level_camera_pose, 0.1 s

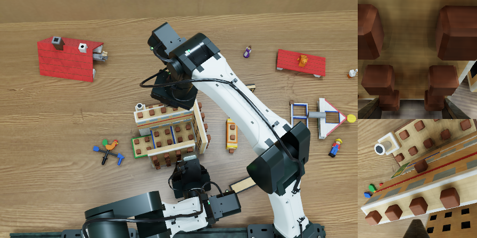R -28 718 302, -28 96 -3, 92 26 -28, 0. L 22 876 173, -19 54 82, 97 -2 23, 45. Camera 906, 0 94 34, 100 0 0
R493680325472596497592526472000 L506719293481554582597498523045

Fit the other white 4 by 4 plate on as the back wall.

R494683325475597494593522469000 L505718294480550584597500523000
